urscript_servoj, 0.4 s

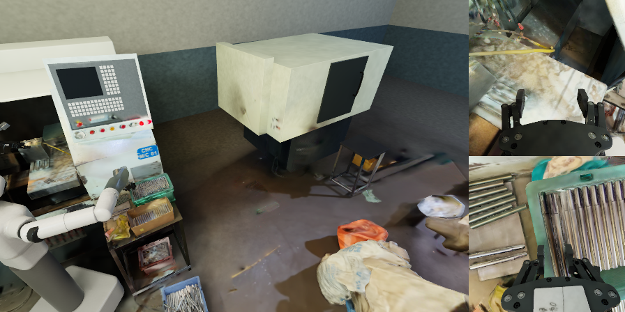R joints 88 51 -94 -77 71 56 15, 582 -270 178, 42 20 -89, 57 -82 9, 26. L joints -1 111 -33 -103 -131 60 15, 462 329 538, 78 -21 -58, -26 -96 0, 68. Camera -393 -1307 1383, 77 21 -60, 26 -97 0
servoj([1.5408, 0.8899, -1.6415, -1.3393, 1.2396, 0.9688, 0.2683]) # right
rq_move(161) # right
servoj([-0.0134, 1.9435, -0.5681, -1.7899, -2.2880, 1.0489, 0.2653]) # left
rq_move(5) # left

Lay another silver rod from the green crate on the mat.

servoj([1.6432, 0.7980, -1.8252, -1.2025, 1.1090, 0.8814, 0.4505]) # right
rq_move(160) # right
